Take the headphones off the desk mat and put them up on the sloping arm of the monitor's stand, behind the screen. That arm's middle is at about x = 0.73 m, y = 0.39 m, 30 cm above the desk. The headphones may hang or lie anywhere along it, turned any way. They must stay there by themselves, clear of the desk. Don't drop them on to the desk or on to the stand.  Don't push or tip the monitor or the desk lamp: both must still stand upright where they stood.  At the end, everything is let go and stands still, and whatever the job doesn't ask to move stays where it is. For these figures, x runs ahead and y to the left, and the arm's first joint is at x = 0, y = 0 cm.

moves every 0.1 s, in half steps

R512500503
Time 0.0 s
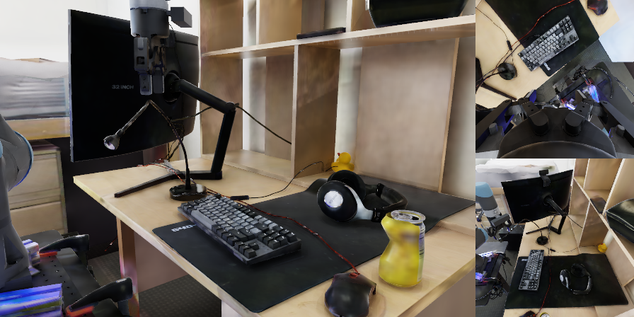C512 R458507437499600502495502400085

R545500512502496497500
R598502523506490492500
R662508536507484486500
R727518547512478479500
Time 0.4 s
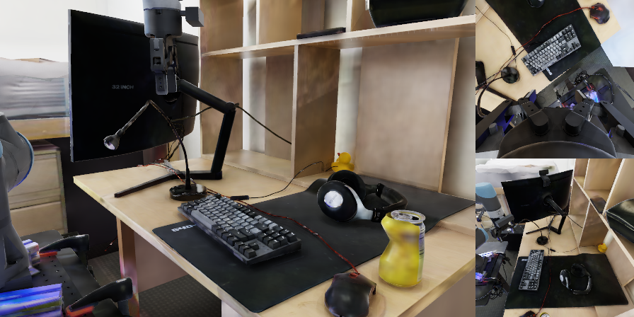C512 R468507440502600504499504400085

R786536553513472475500
R735534542510478478500
R768554540510474475500
R697546528506482480500
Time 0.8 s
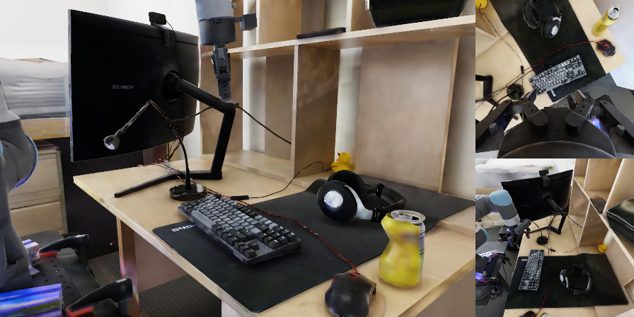C512 R499510446511599509509508401085

R738568527507478476500
R777596524506472470500
R728584518504478476500
R756612512505474472500
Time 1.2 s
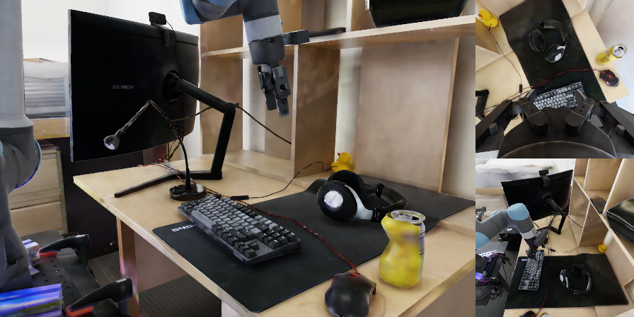C512 R528519449521597513520509402085

R684588507502480479500
R709614502503478475500
R720638498502476472500
R676616494500480478500
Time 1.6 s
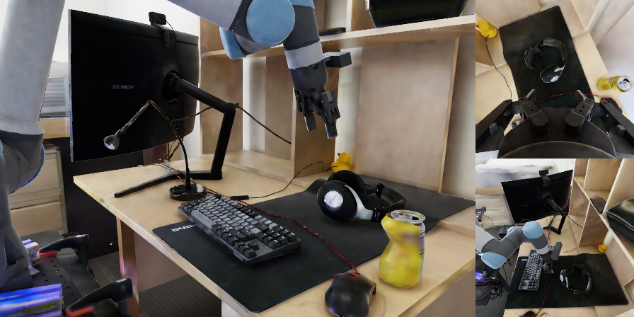C512 R553532450529594517530507405085

R677630490500480476500
R663632485499480477500
R645628483497482479500
R615608484498484482500
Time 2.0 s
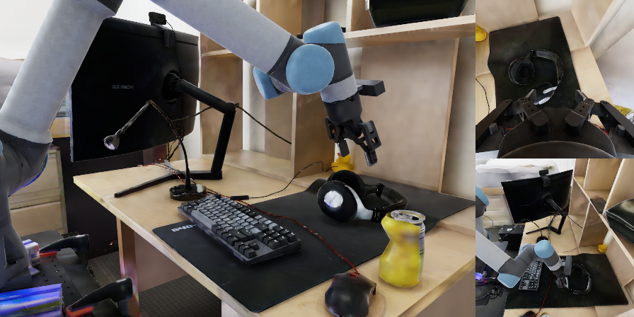C512 R573547449537591519538504408085

R576576489498490489500
R544548492500494493500
R522528496
R509516497
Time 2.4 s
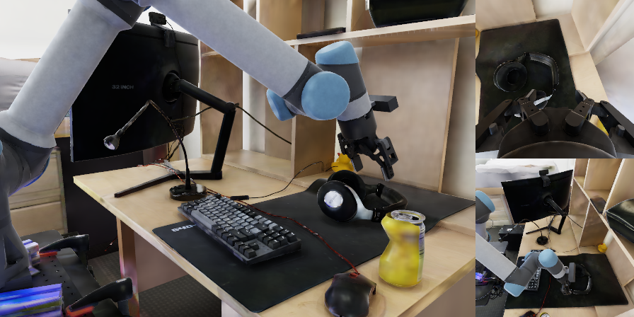C512 R580553448540589520542502409085

R504510498
R502508497
R499506497
R499504497
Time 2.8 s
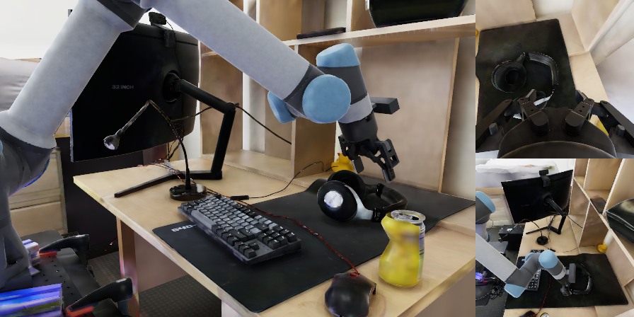C512 R581554448540589520542502409085

hold
hold
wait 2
R503512502499500502460
R508522503499500502460
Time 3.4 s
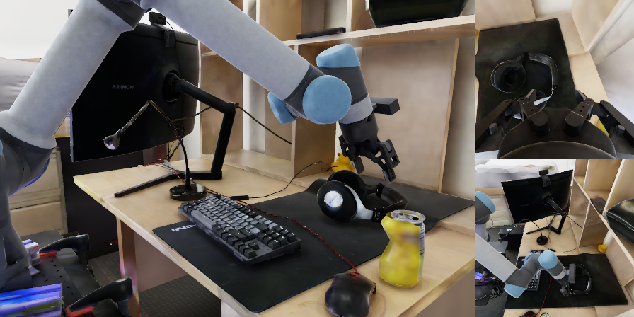C512 R581554447540589520542502409085

R513532506499500502460
R517538507
R519540508500500500471
R519542511498500499486
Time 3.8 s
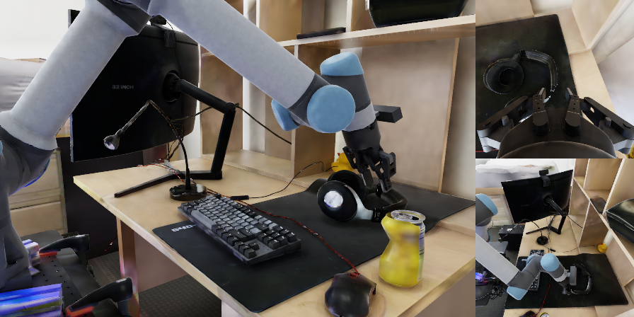C512 R583559447539590520542502409045

R519538511
R518538512
R518538512
R520538514
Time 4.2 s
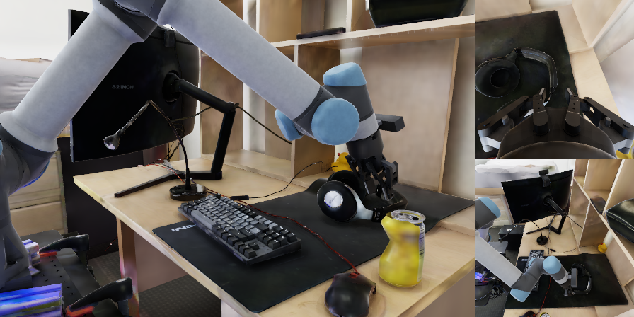C512 R584564448540590519542501409044

R520540514
R520540514
R520538514
R518536512
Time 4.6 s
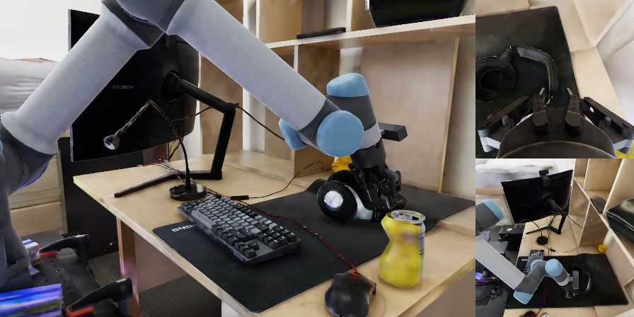C512 R587569449540590519542501409044

R514526512
R514524512
R512522511
R512522511
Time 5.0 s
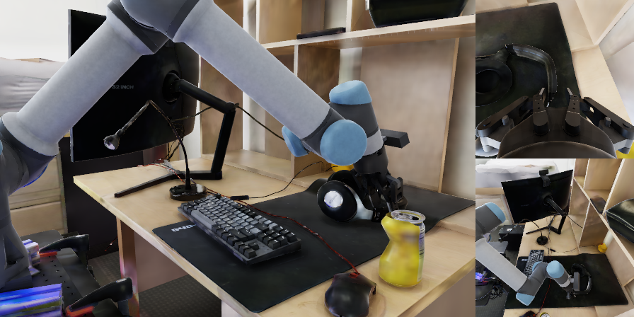C512 R589573449540590519542501409044

R511522512
R511520512
R511518512
R509516511
